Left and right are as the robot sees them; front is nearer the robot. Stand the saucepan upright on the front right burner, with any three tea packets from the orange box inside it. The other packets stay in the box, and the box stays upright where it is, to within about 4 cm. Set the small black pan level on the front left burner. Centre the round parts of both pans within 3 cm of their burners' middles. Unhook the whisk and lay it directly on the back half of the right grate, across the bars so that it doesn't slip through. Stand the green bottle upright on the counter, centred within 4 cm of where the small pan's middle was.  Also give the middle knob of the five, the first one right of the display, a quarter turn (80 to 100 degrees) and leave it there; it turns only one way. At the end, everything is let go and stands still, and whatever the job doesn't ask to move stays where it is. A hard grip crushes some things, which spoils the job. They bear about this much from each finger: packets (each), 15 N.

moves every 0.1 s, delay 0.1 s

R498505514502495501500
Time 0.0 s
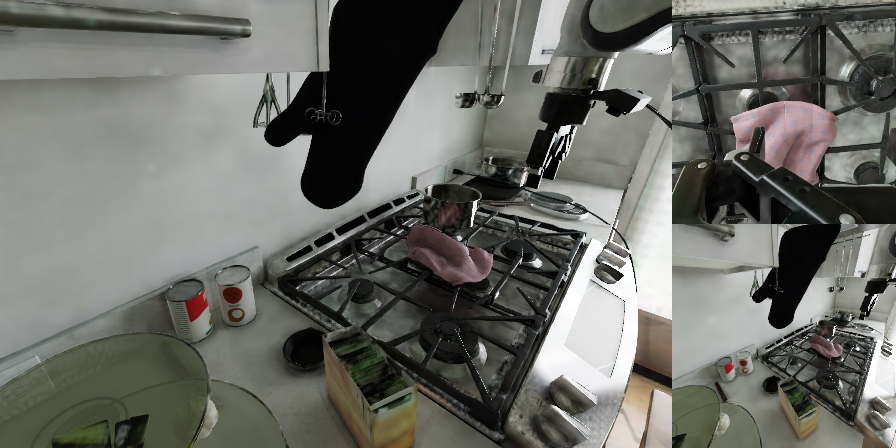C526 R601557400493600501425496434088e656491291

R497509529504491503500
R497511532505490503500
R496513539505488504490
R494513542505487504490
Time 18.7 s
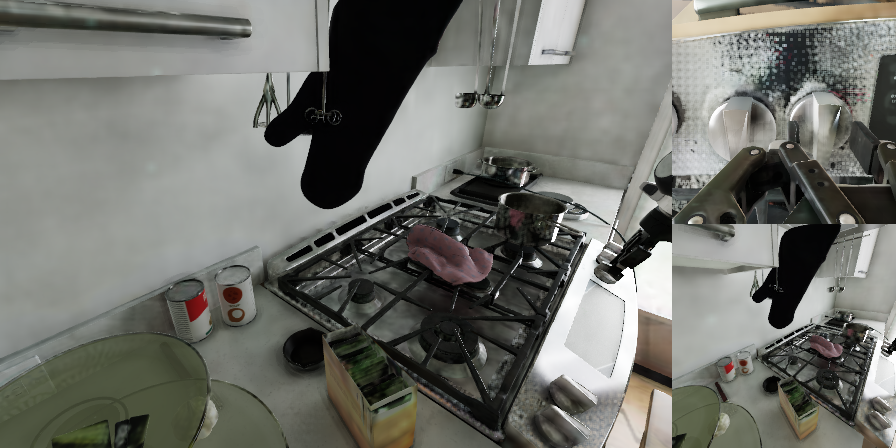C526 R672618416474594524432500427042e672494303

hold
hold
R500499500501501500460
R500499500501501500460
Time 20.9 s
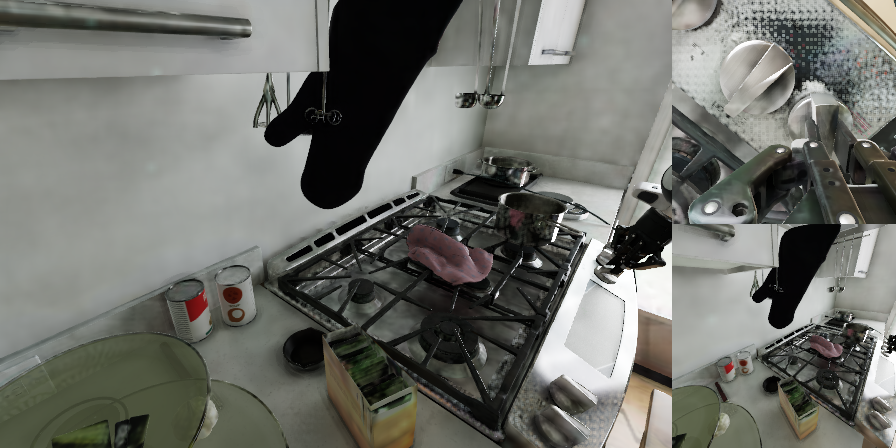C526 R672618417477594524504526403015e680497300

R501499499516440488490
R501499499513448490490
R502499499508466494490
R502499500504480498490
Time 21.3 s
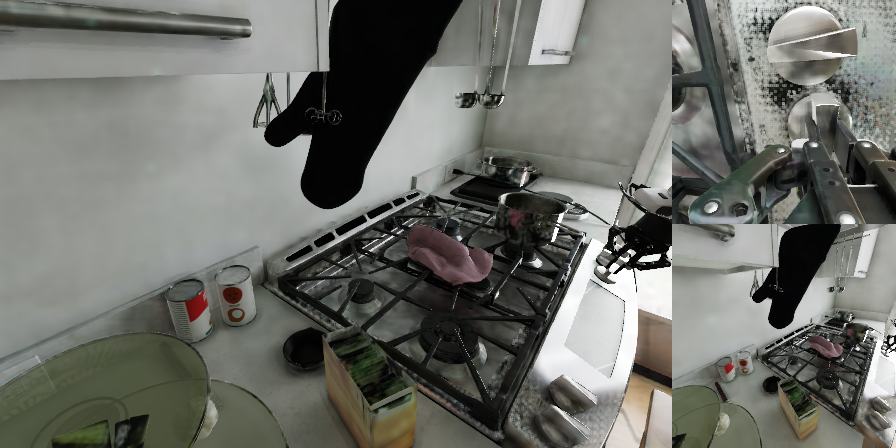C526 R672618417476594526560535428015e690502296

R502499500501490500490
R502499500500494500490
R502499500499496500490
R502499500499497500490
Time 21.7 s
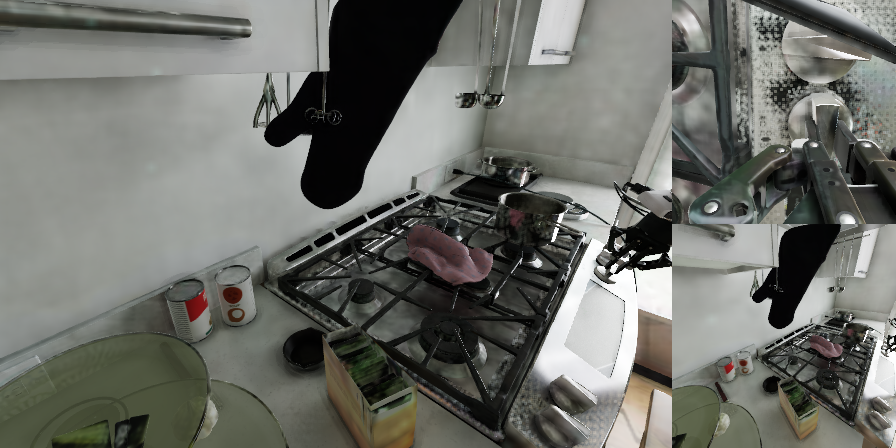C526 R672618417475593526567536436016e693503295

R502499500499497500490
R502499500499497500490
R502499500
R502499500
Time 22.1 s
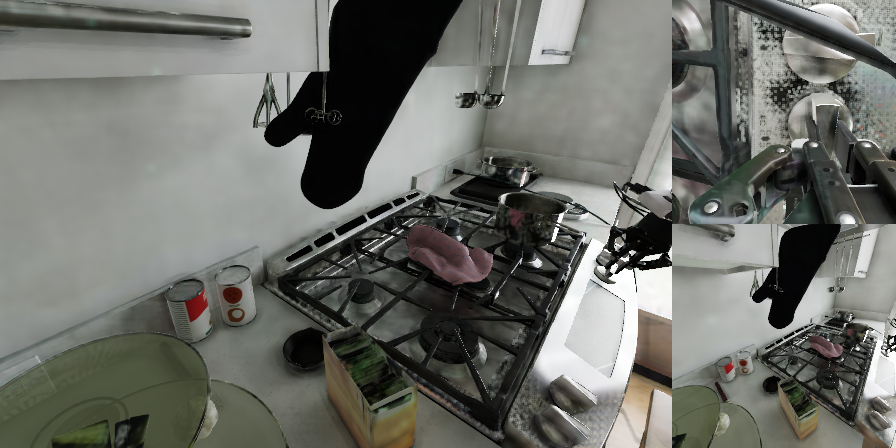C526 R672618417475593526568536436016e693504295

R502499500
R502499500498499501523
R502499500498499501523
R502499500498499501523
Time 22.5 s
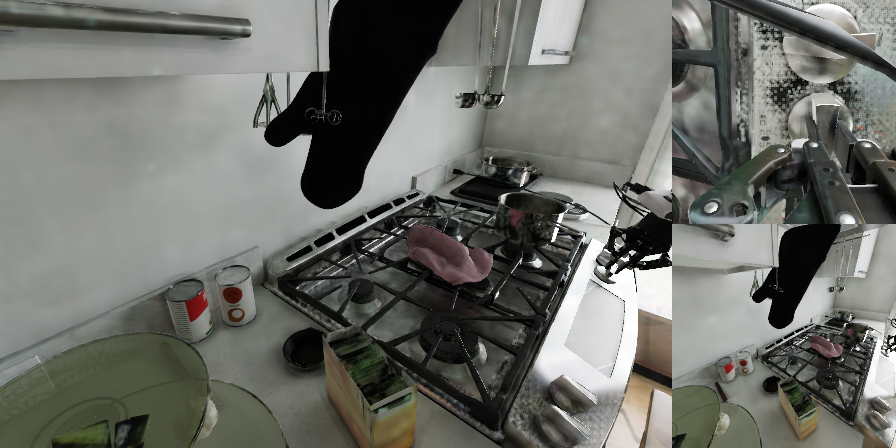C526 R672618417475593526568536437020e694504295

R502500500498499500514
R502501500499499500505
R502502500
R501503500
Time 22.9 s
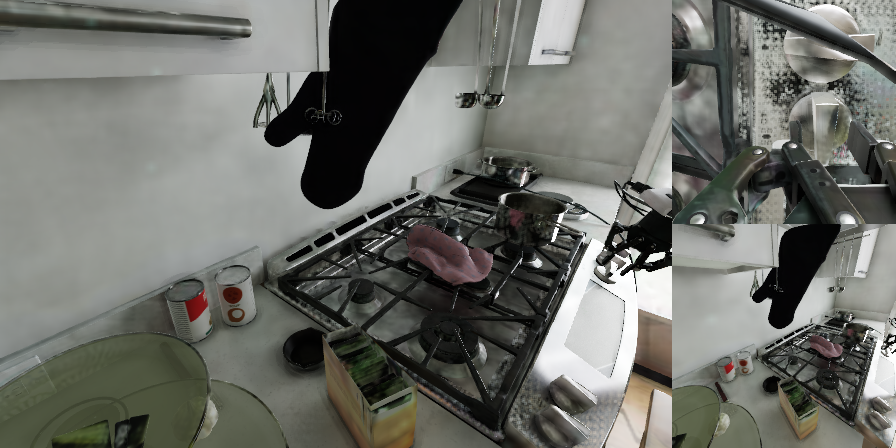C526 R672617417473593525568537437039e695505295

R501502500
hold
hold
hold
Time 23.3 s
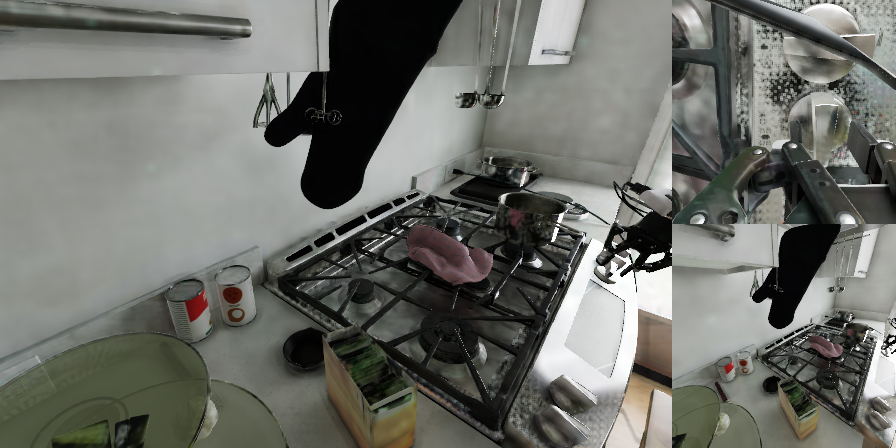C526 R672617417473593525569536437039e695505294

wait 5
R506483495
R511465491
R516444485
R518430481
R506426473500502501500
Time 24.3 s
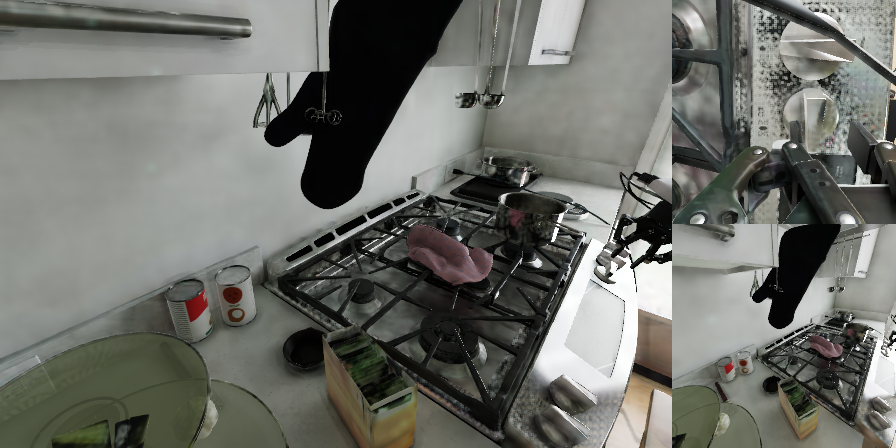C526 R675609415476594523570534437039e694505288

R492428467
R474446465499503501500
R462465466498504500500
R454481467497505500500
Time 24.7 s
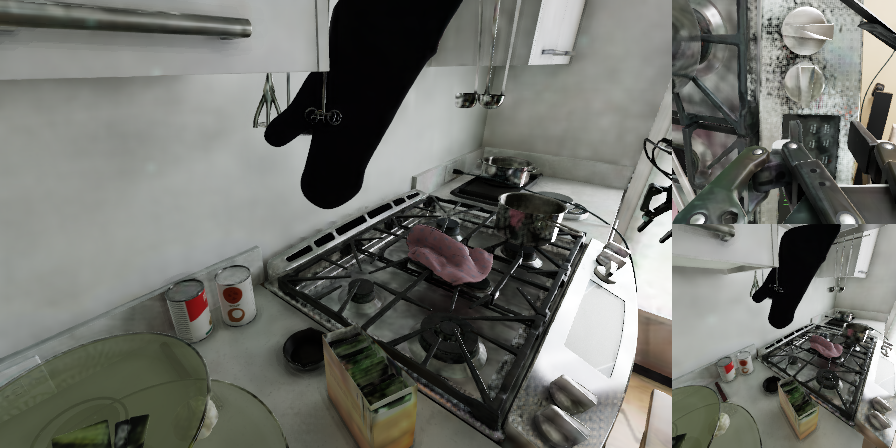C526 R674586406477595523570532436039e693507273

R461494473497504500500
R461499473497504500500
R460500472497504500500
R456499469497505500500
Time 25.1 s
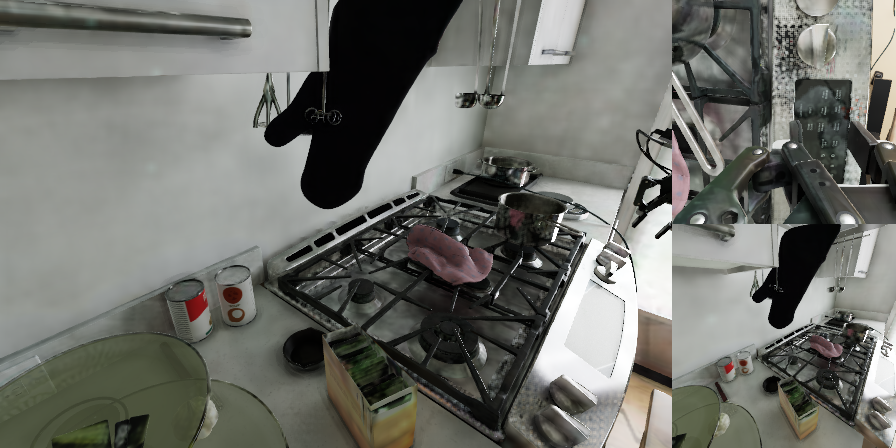C526 R664583401480596521569529433039e691507268

R463500473497504500500
R462500472497505500500
R459500470497505501500
R454500468496505501500
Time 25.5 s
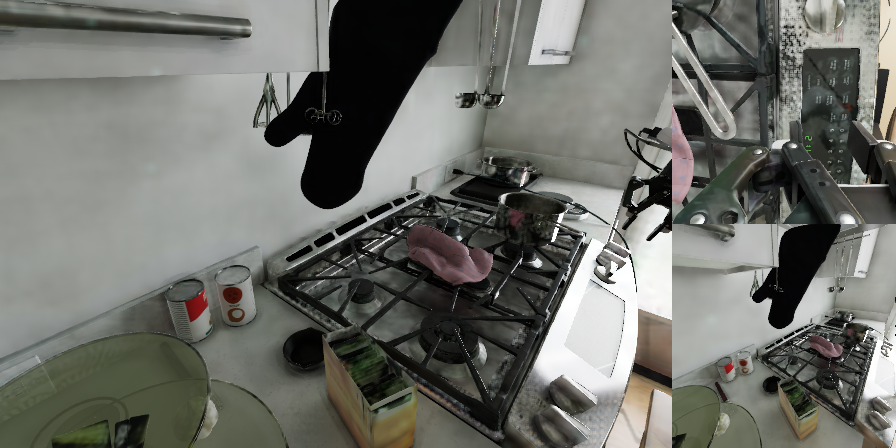C526 R655582396482596520568527431039e690508265

R462502472497504501500
R462503472497505500500
R460503472496505500500
R455503469496505500500
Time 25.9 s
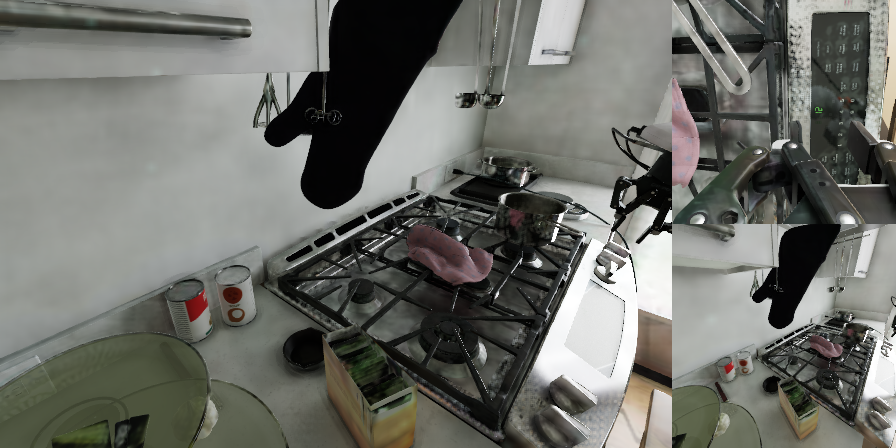C526 R644580390484597519566525429039e689508263

R462504474496504500500
R460504474496504500500
R457505473496504501500
R452504471496505501500
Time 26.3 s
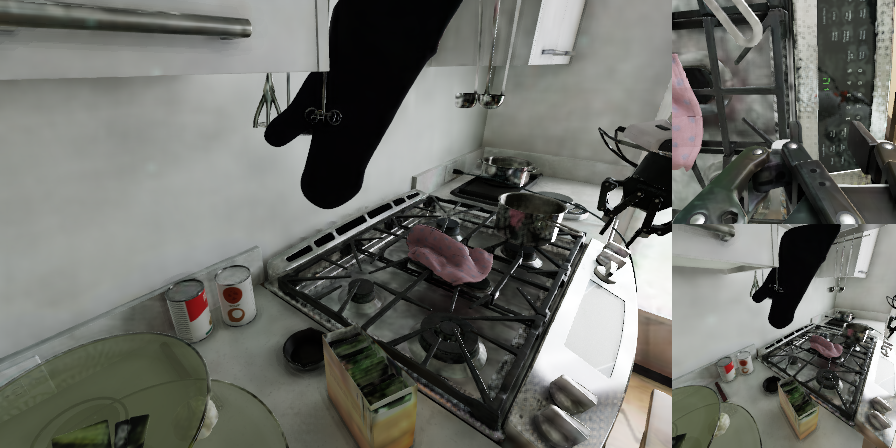C526 R634578385487598518565522427039e688508262

R461506475496504501500
R460506475496504500500
R459507474495504500500
R454507473495504499500
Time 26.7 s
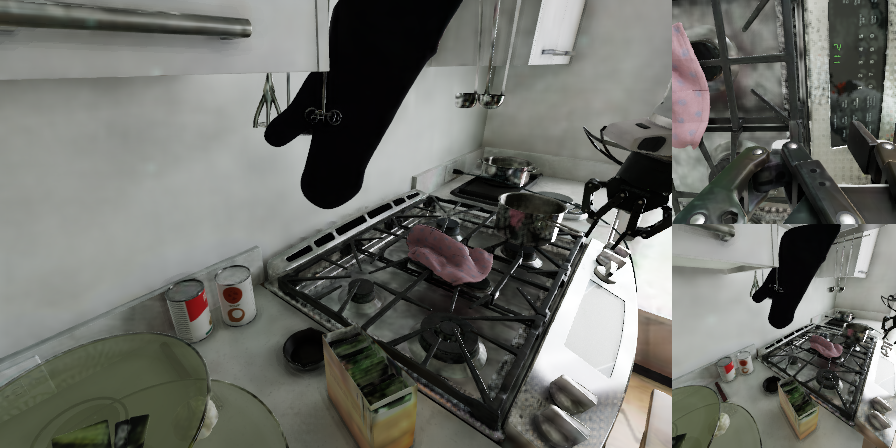C526 R622577380488598517563521425039e688507263

R462508477495504499500
R461510479495504499500
R459510479495505499500
R454508478495505498500
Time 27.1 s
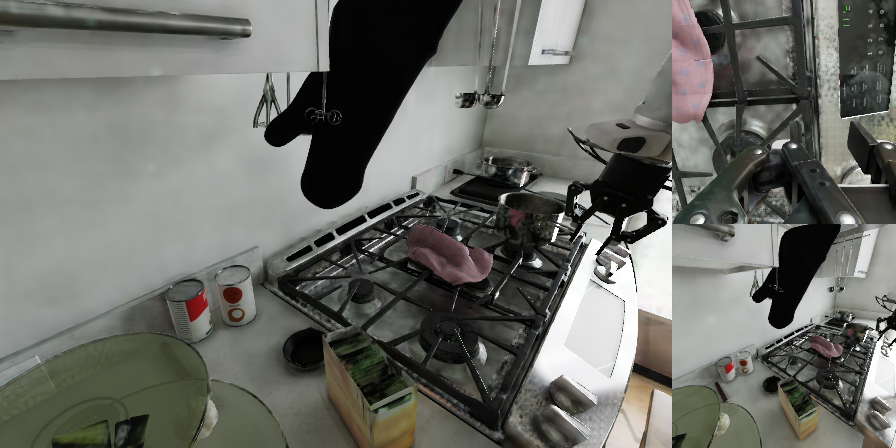C526 R611577375488598515562519424039e687506266

R461507483495504498500
R459507484495504498500
R457507485495504499500
R452508483495504498500
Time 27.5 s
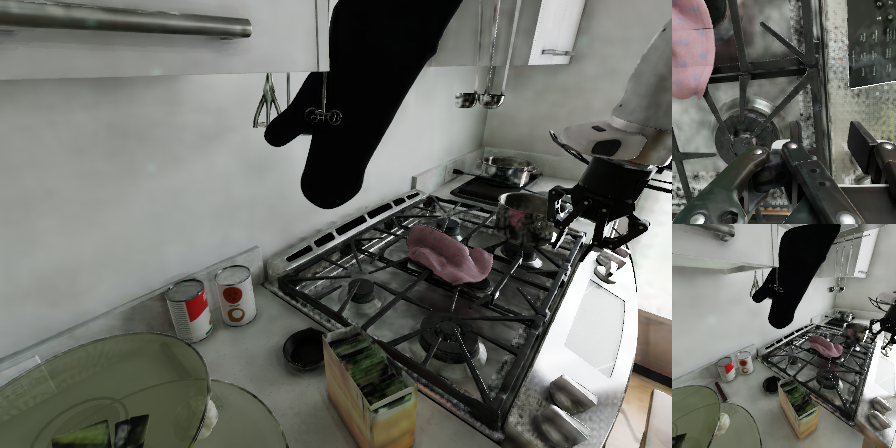C526 R600577370490599514561517423039e684503269

R460508486495504498500
R458509487495504498500
R455509486495505498500
R450509485495505499500
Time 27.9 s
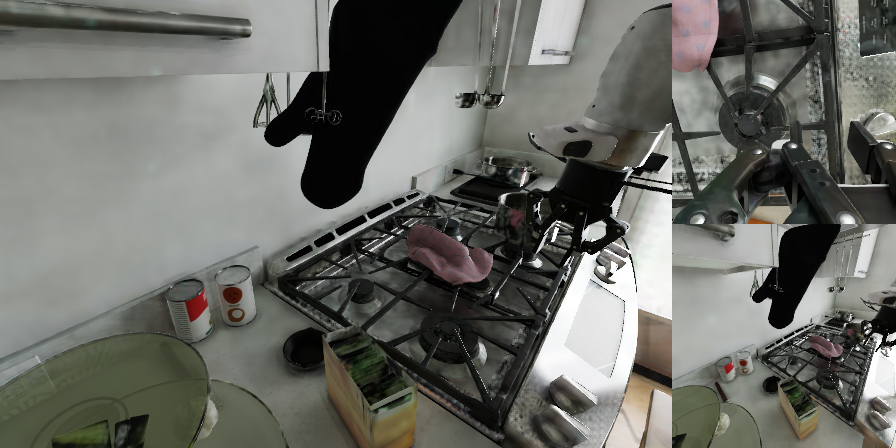C526 R589576366491599512560515421039e680499274

R458509487496504499500
R457510487496504499500
R454511487496504499500
R449511485496504499500
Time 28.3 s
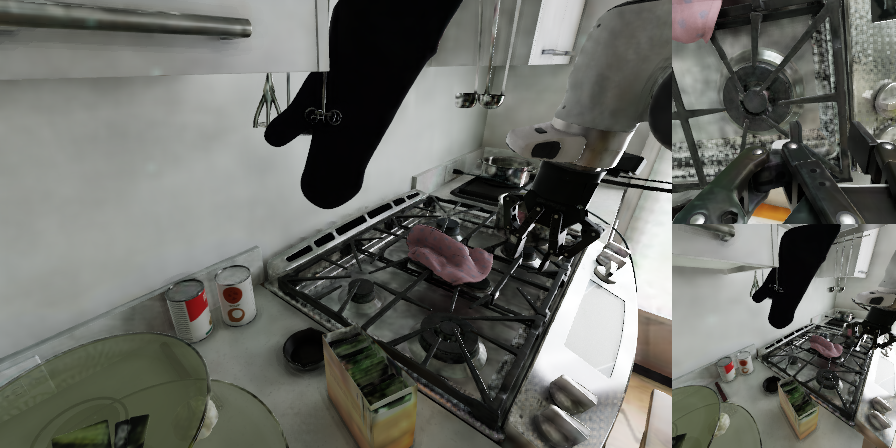C526 R578576362493599510559513420039e674496278

R456511488496504499500
R455512488496504498500
R453512487495505498500
R448512485495505499500
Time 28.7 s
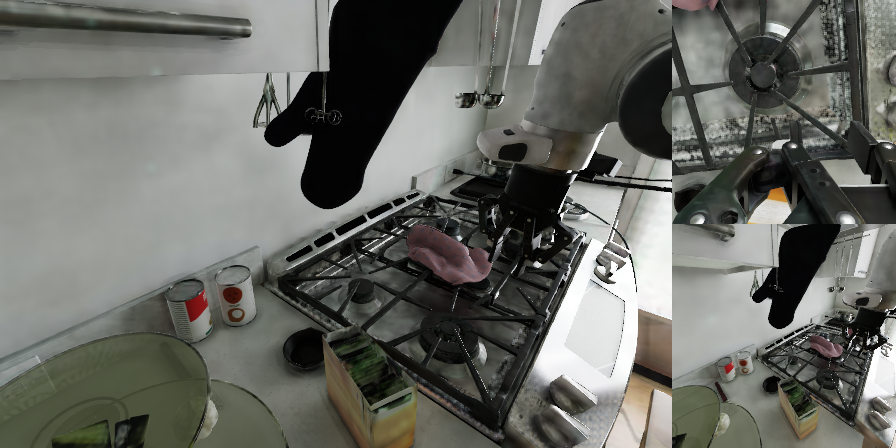C526 R565576358494599510557511419039e666493283

R457512487495504499500
R456513486495504498500
R454513485495504498500
R450512483495504498500
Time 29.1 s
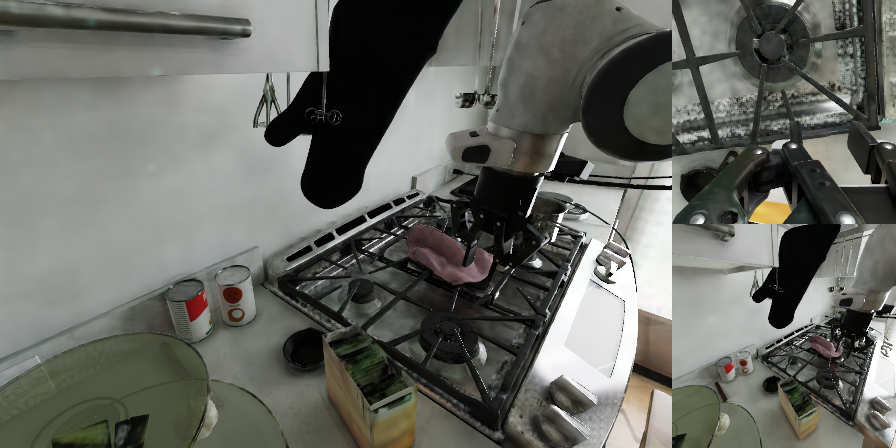C526 R555576356495599509556510418039e659491287

R458513485495504498500
R458513484495504497500
R457513483494505497500
R452513481494505497500
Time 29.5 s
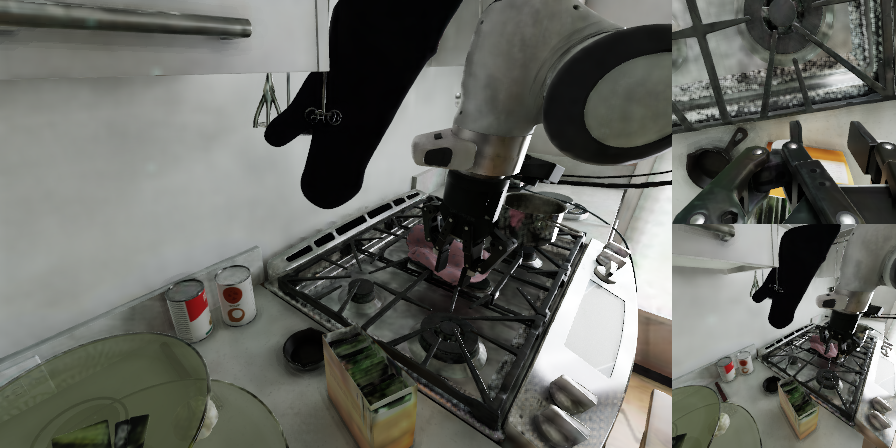C526 R543576353495600508555509417039e651491291

R460513483494504497500
R458514483494504497500
R456514483494504497500
R452514481494505497500
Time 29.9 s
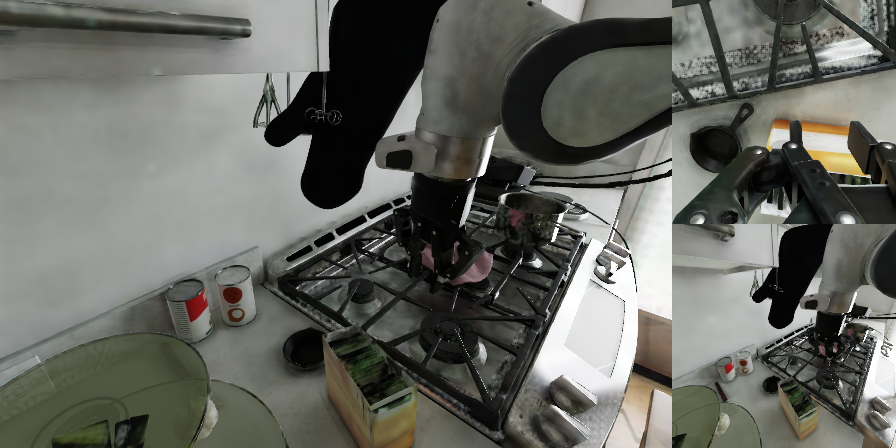C526 R532575349496600507554508416039e643491296

R460514483494504497500
R459519483494504496500
R459522483494504496500
R458524483494504497500
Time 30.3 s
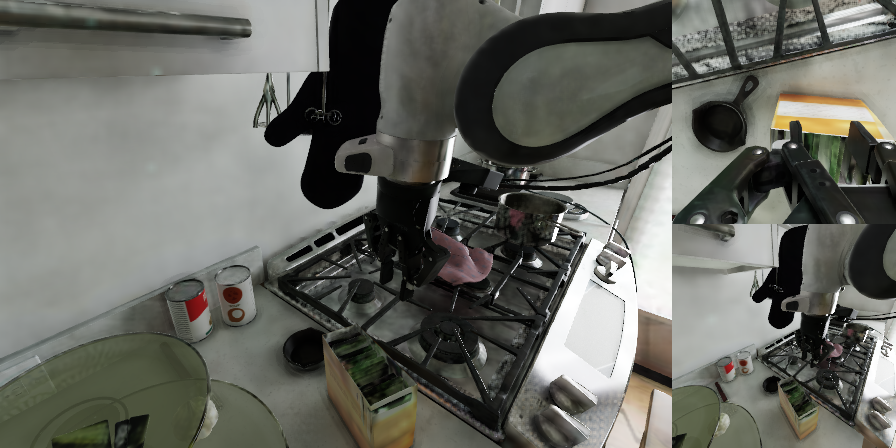C526 R519576345497600505553505415039e633492300

R463524484495504497500
R473528488495503497500
R482530491496503497500
R489531493497503497500
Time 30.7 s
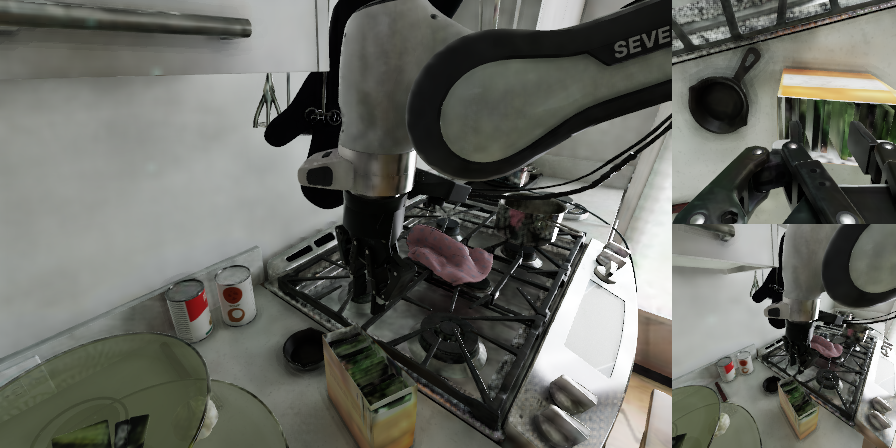C526 R510580342498600503552503414039e625495303

R492530493497503498500
R492527494498503498500
R492525494498502499500
R492525495
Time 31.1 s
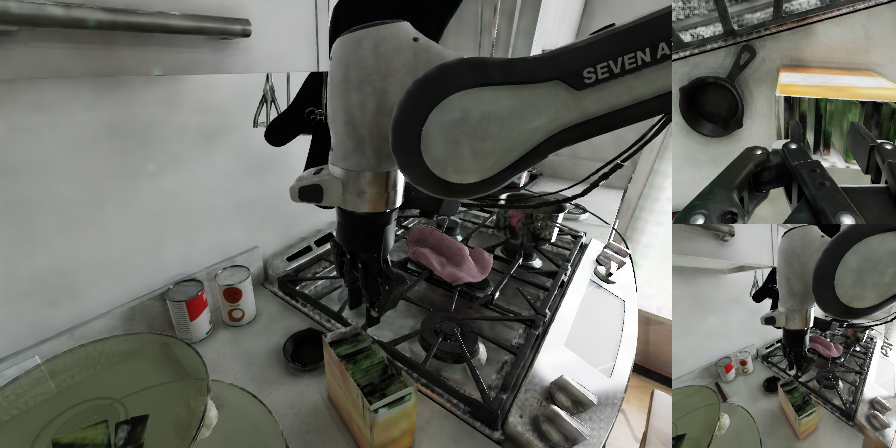C526 R510584341500600501551501414039e623495304

R492525495
R493525495
R494523496
R495521496
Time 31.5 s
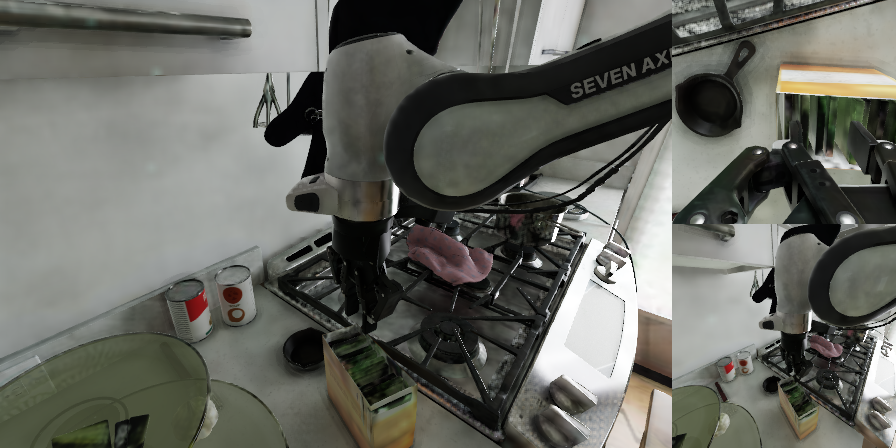C526 R509586341500600501551501414039e621496305

R496519496
R497517496
R497517496
R498515497
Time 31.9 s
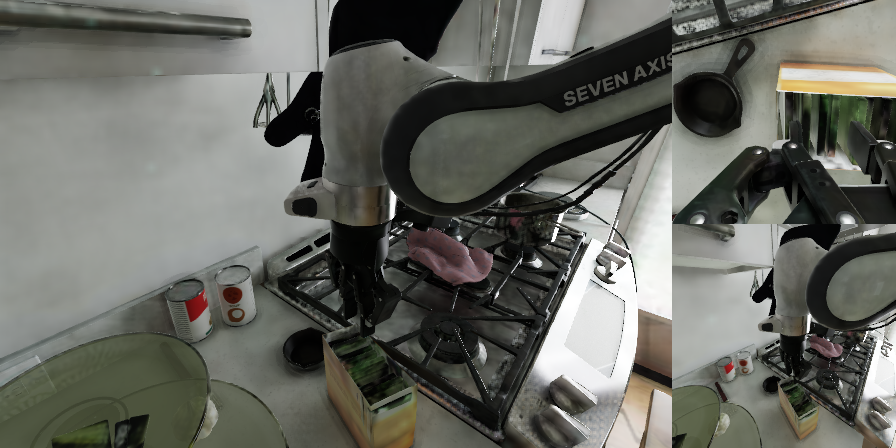C526 R508588340500600501551501414039e620496305

R499511498
R501506500
R502501501
R503499501
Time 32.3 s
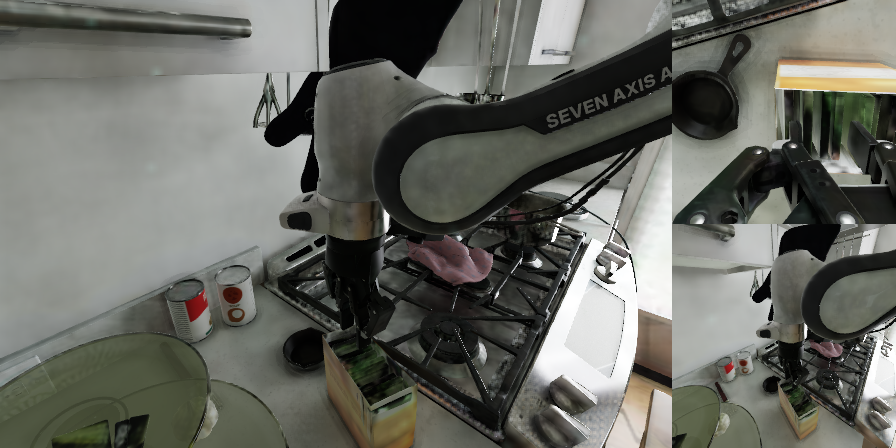C526 R507591340501600500550500413039e619497306

R503498501
R503498500
R503498499
R502498499
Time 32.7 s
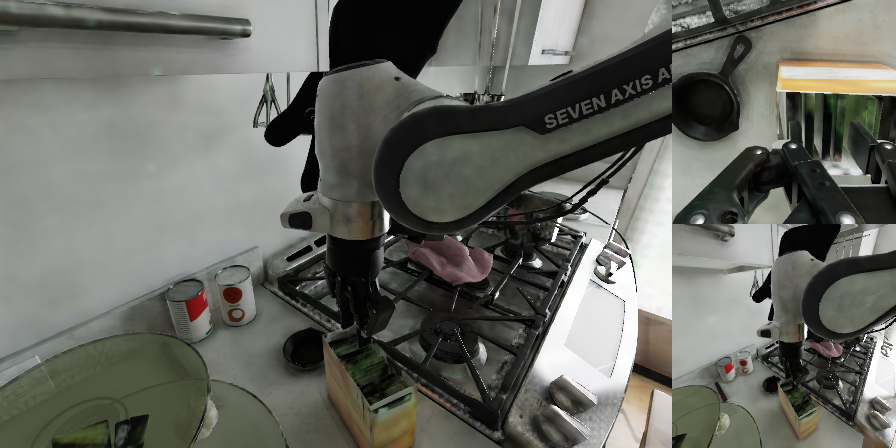C526 R507591340500600500550500413039e619497306

R502498499
R502498499
R502499500
hold
hold
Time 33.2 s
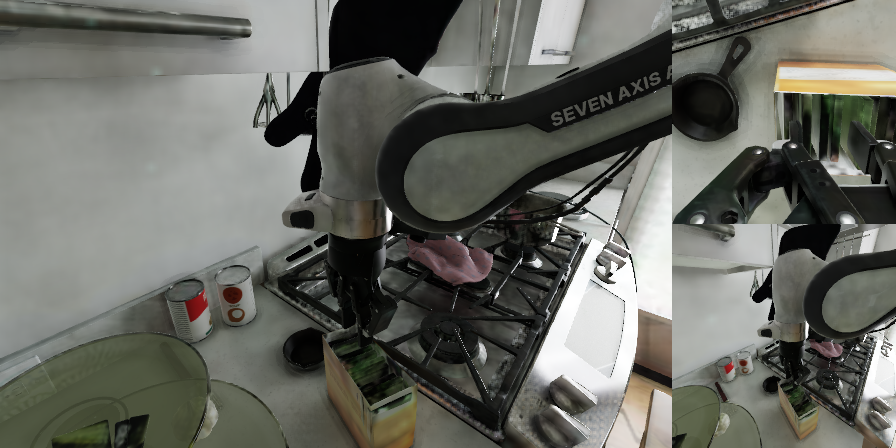C526 R508591340500600500550500413039e619497306

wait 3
R497502499
R496504498
R496506498
R497509498
R497510498
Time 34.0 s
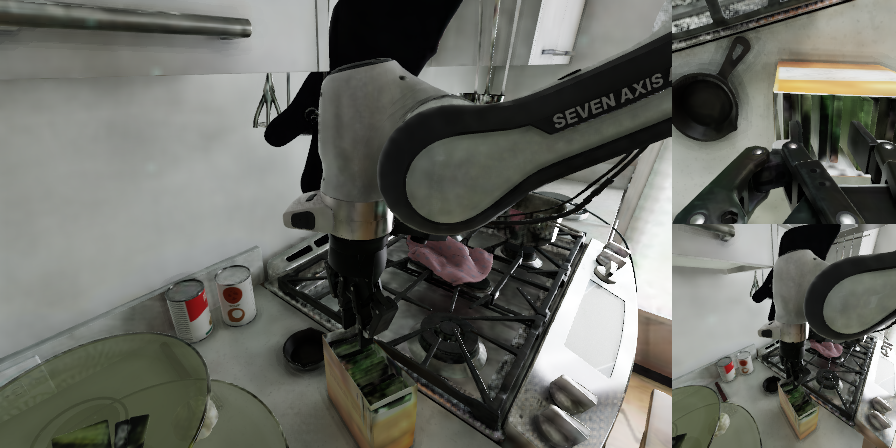C526 R508592340500600500550500413039e619497306

R497510499
R497509498
R496509498
R496509498
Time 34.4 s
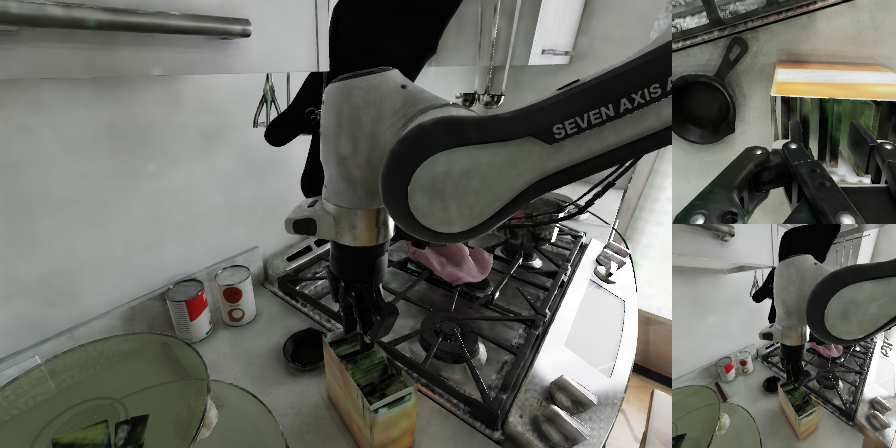C526 R508593339500600500550500413039e619497306

R496508498
R497508498
R497508498
R497507497
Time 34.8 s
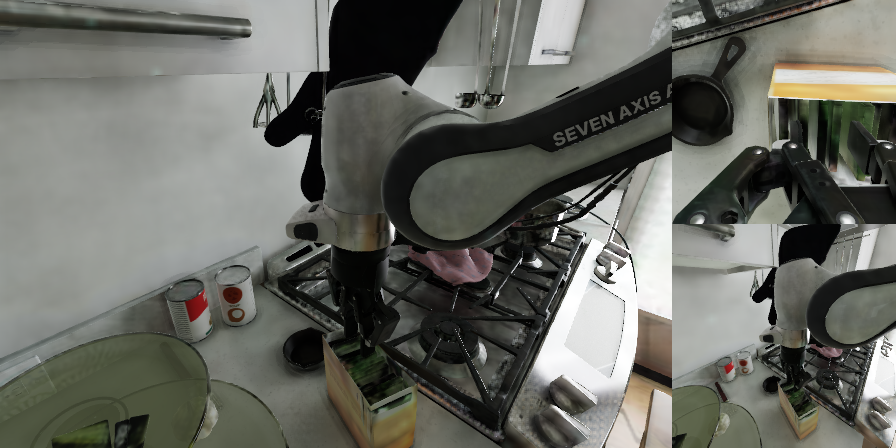C526 R508595339500600500550500413039e619497306

R497507497
R497506496
R497506496
R497505497
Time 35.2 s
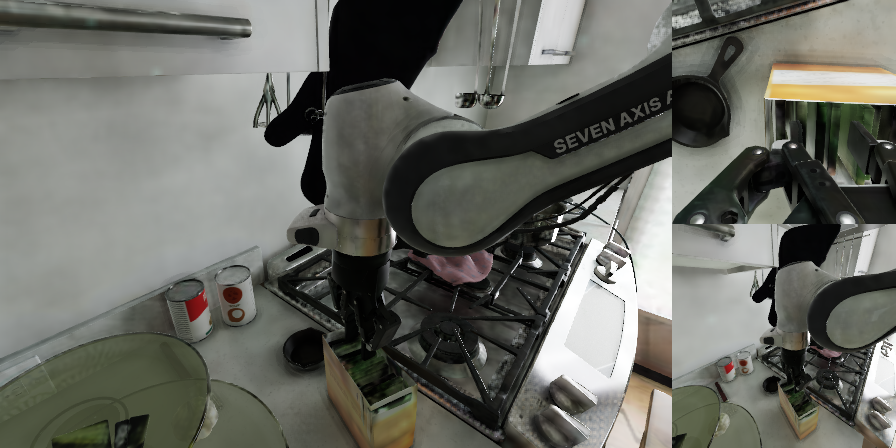C526 R508596338500600500550500414039e619497305

R497504498
R496503498
R496502499
R496502499
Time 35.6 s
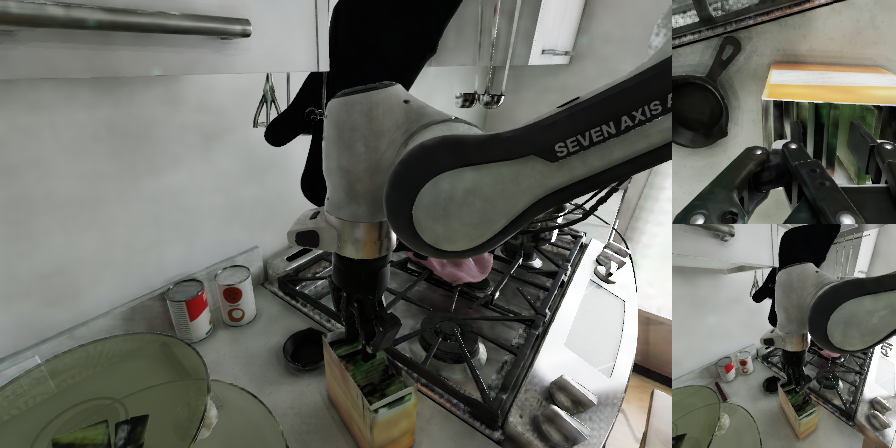C526 R509596338500600500550500414039e619497305

R496502499
R497502499
R497501500
R497500501
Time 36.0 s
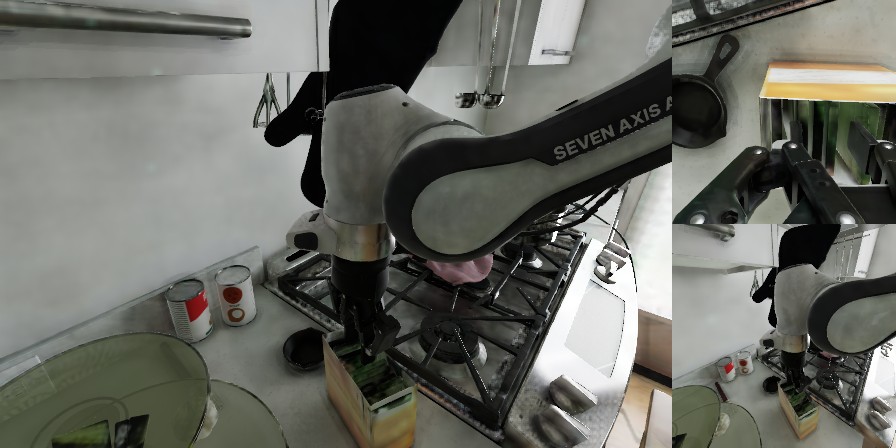C526 R508597337500600500550500413039e619497306

R498499502
R498498502
R498498502
R499499502
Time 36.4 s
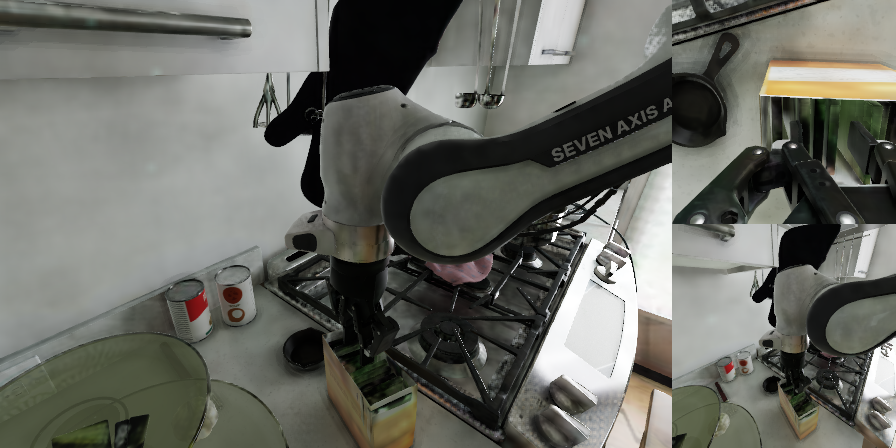C526 R508597337500600500550500413039e619497306

hold
hold
hold
hold
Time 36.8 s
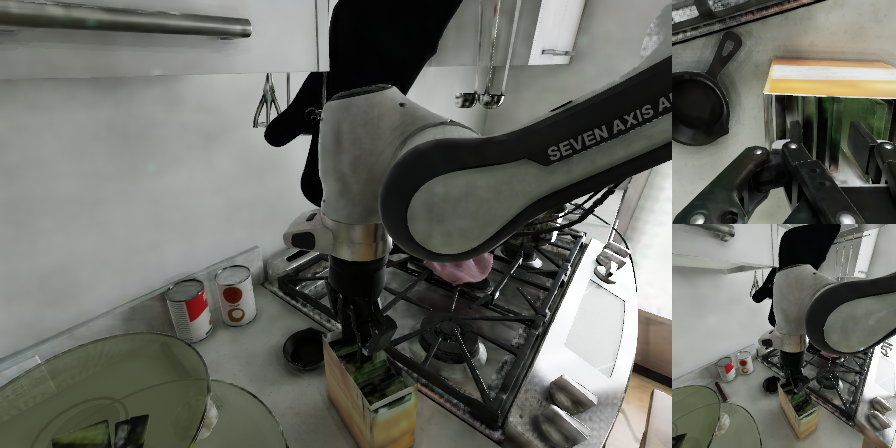C526 R507597338500600500550500413039e618497306

hold
R502501499
R502503499
R502504499
R502505499
R501505500500500500487
R501504500500500500487
R501503501500500500480
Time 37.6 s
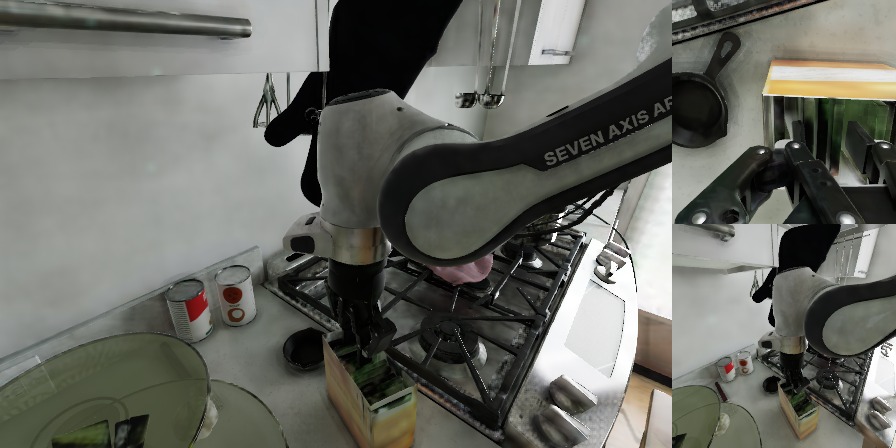C526 R507598338501600500550500413031e618498306

R500502501500500500489
R500504501500500501490
R500507501
R500510501
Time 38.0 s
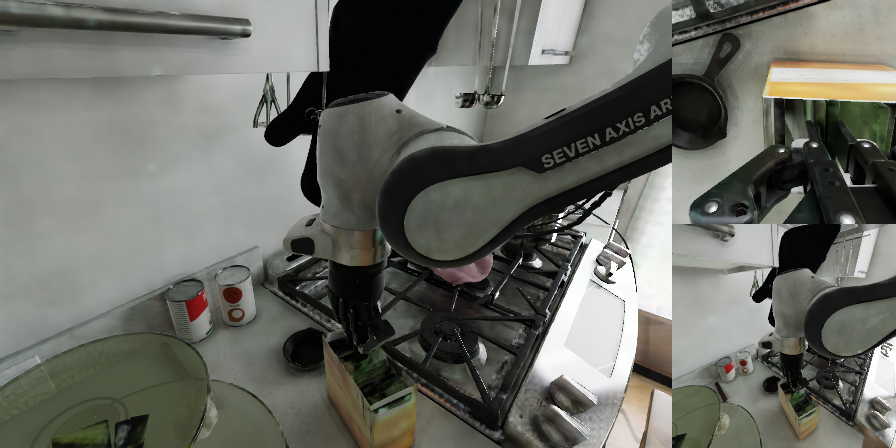C526 R507599338501600500550499413015e617498306

R500512501
R500511501
R500512500
R501512500
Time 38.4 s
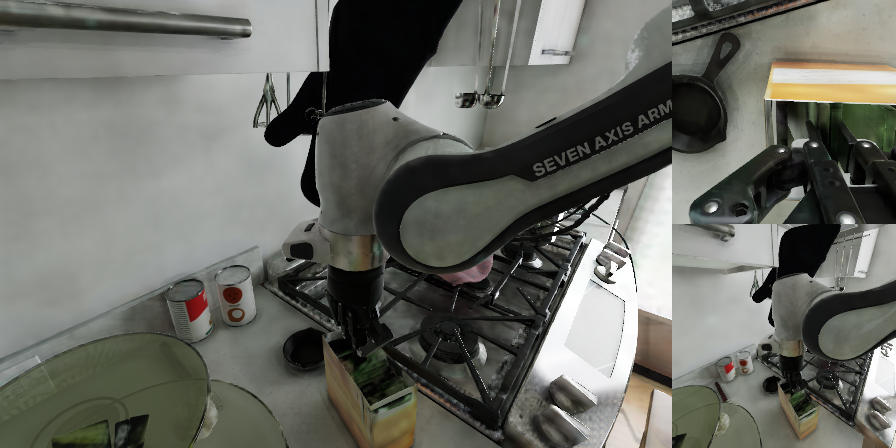C526 R507601338501600499550499413015e617498307

R502511500
R502510499
R503508499
R503507499
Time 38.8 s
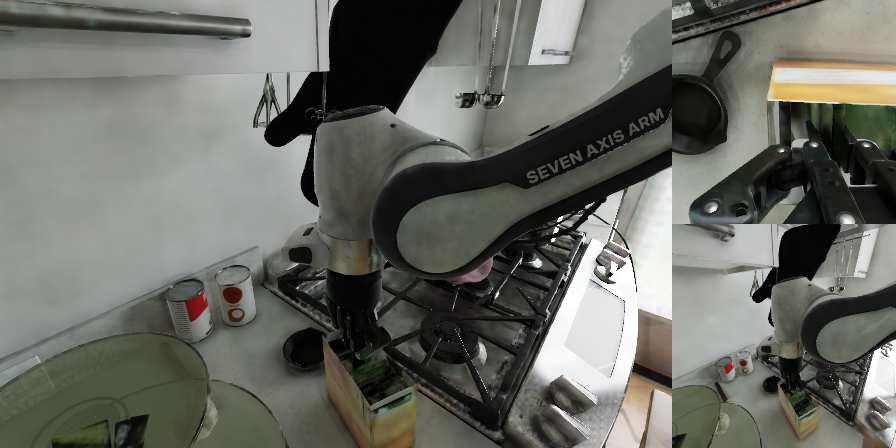C526 R507602338501600499550499413015e616499307

R503507499
R503507499
R504506499
R504505499
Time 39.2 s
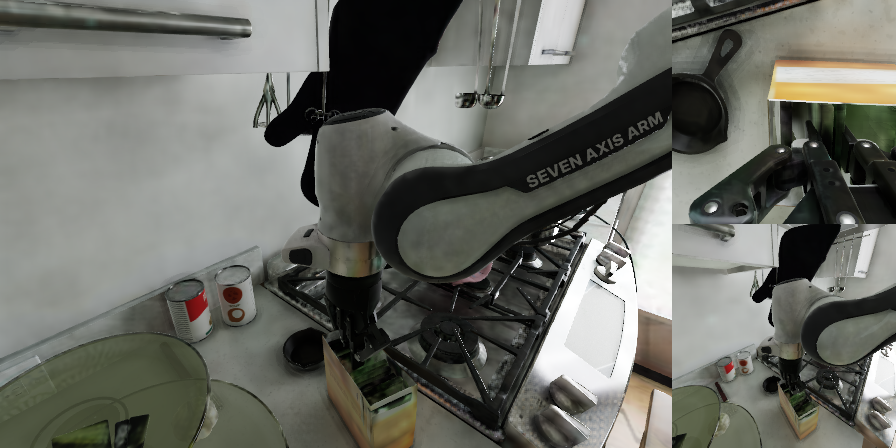C526 R506603338500600500550500413015e616499307

R505503499
R505503499
R505489499
R504476499
R504462499
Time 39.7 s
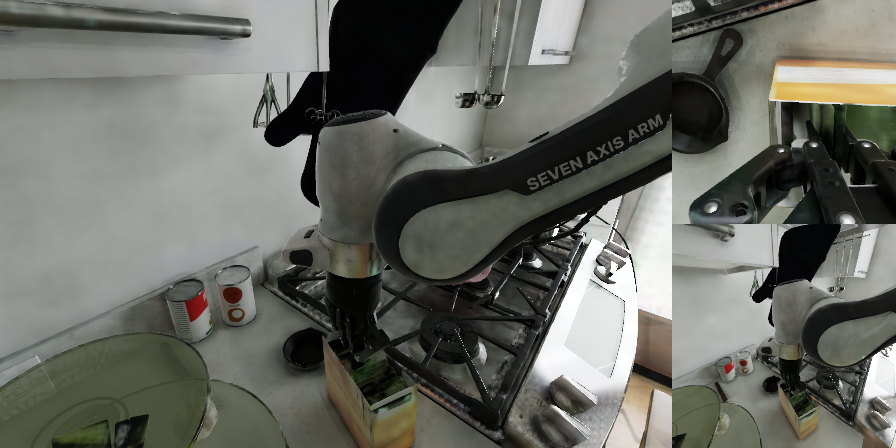C526 R506603338500600500550500413015e616498307

R503449499
R502441499
R502439499
R501441498
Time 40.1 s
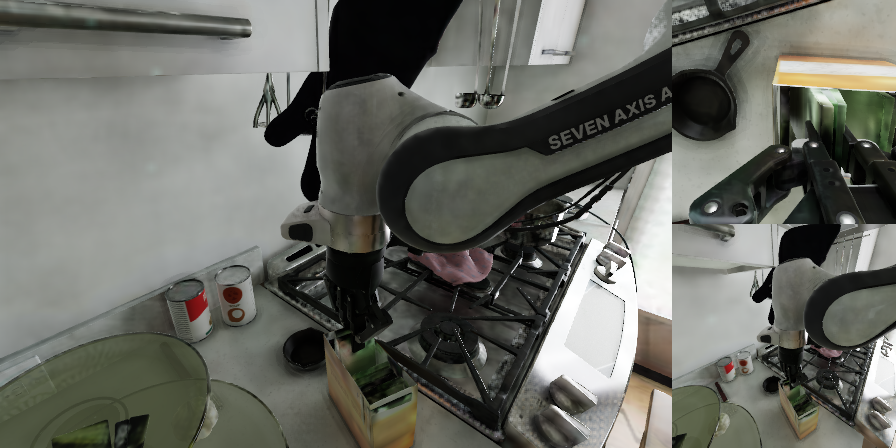C526 R506592339499600501550501413015e619497306

R501443497
R500444497
R500444496
R500444496
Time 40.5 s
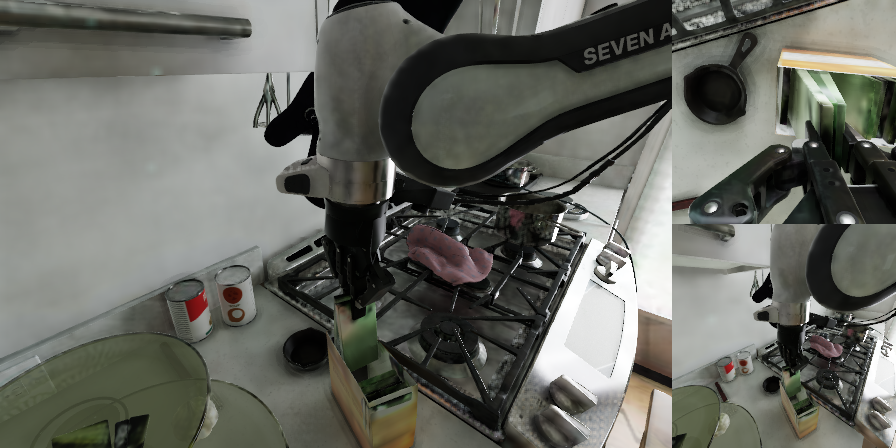C526 R506576340499600502549502413015e621496304

R500444495
R500458495
R500472495497499499500
R501484495497499499500
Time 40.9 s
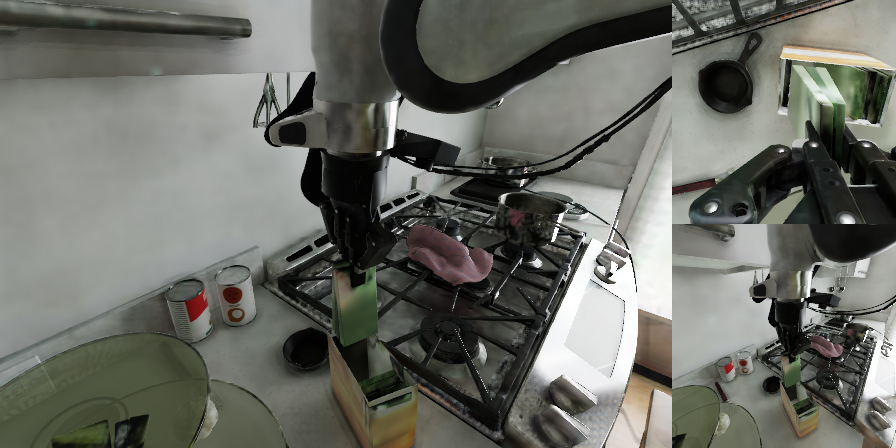C526 R506566340499600502549502413015e621496304

R501490494497499498500
R501491494497499499500
R500491495497499499500
R499492495
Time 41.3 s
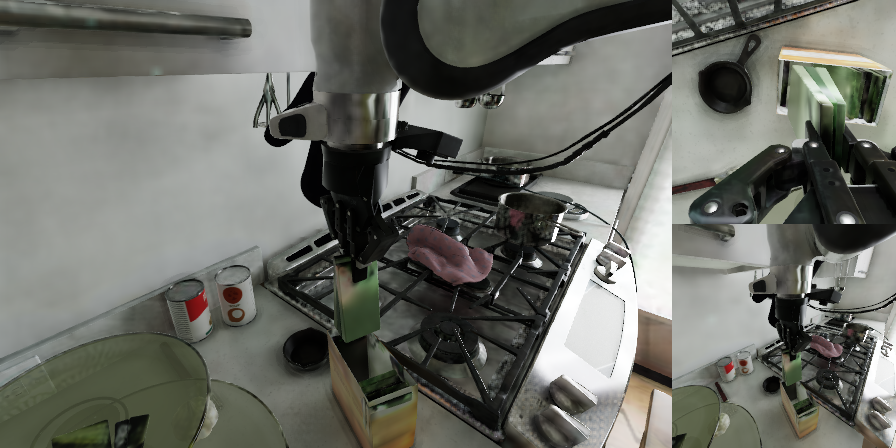C526 R506564339500600502549501413015e621496304

R498495496
R498498498
hold
hold
